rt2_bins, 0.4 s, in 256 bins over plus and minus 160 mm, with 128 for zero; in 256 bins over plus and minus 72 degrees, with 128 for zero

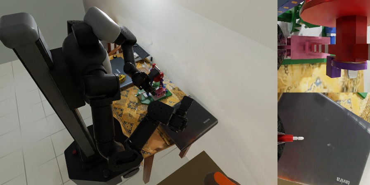R 359 -384 151, 43 26 -87, 52 -86 0, 11. L 407 -41 54, 54 2 -84, 5 -100 0, 6. Camera -62 -707 959, 30 60 -74, 89 -45 0

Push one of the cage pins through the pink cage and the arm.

0 128 128 128 128 128 128 255 128 127 133 128 128 128 255
